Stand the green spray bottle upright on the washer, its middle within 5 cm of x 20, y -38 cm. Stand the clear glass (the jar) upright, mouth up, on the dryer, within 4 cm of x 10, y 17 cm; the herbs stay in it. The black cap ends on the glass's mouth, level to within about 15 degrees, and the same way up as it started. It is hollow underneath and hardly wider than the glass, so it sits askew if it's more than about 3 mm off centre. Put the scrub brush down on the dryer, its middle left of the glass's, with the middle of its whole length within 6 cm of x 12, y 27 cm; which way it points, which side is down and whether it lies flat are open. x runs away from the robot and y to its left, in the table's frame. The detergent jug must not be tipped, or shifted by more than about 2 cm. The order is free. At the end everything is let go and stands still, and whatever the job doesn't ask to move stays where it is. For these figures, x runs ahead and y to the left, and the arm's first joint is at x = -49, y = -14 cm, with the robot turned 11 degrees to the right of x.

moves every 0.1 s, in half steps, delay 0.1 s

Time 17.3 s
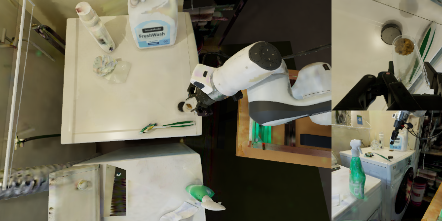C580 R524655277471595486545500410048e658569296

R489494324501416496490
R477530328504418495490
R464558331504418495490
R455578336505422494490
R447588340505424494490
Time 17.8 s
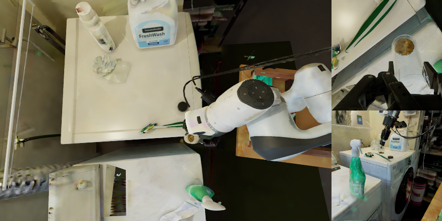C580 R523659245482595474584501445048e647570292

R442592341504432495490
R438592339502436497490
R442592351501448496490
R445590366500458497490
R454582401500472497490
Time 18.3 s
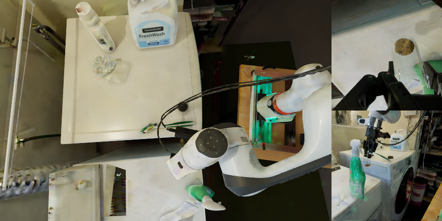C580 R516677218495596471598500481048e626576282

R462574431500482497490
R471556458500492500490
R481540476
R488520483
R492504487
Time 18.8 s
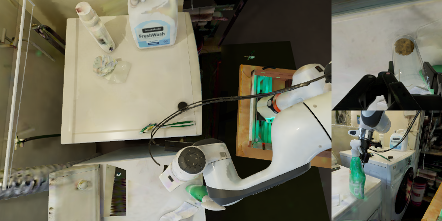C580 R512690211497596472599499488048e615582276

R494496488
R495494486
R497494488
R497496488
R497496490
